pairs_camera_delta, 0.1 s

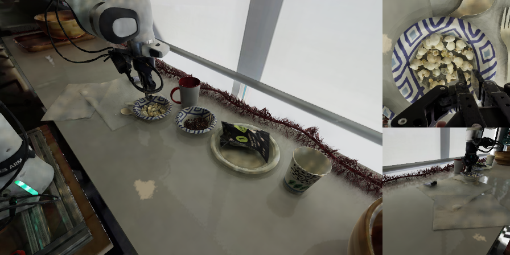R -167 -125 746, -2 74 67, -49 -59 64, 15. Camera 480, 2 -74 -67

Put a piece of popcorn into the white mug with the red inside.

position x=+8 y=+13 z=-14 rotation rx=-0.1 ry=+1.5 rz=+1.9 grip=+1
